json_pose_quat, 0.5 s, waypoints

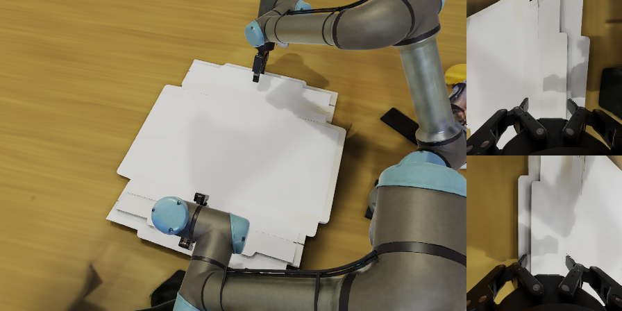R 579 -531 31, -6 42 -91, -13 90 42, 88. L 491 86 80, 4 -34 -94, -12 93 -34, 88. Camera 236 407 1070, 23 -48 -85, -90 -43 0
{"right": {"position": [0.579, -0.531, 0.031], "rotation": [0.016, 0.068, -0.974, -0.215], "gripper": 0.088}, "left": {"position": [0.491, 0.086, 0.080], "rotation": [0.012, -0.064, 0.983, -0.171], "gripper": 0.088}}

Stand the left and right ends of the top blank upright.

{"right": {"position": [0.578, -0.515, 0.047], "rotation": [0.013, 0.064, -0.975, -0.214]}, "left": {"rotation": [0.018, -0.063, 0.983, -0.173]}}
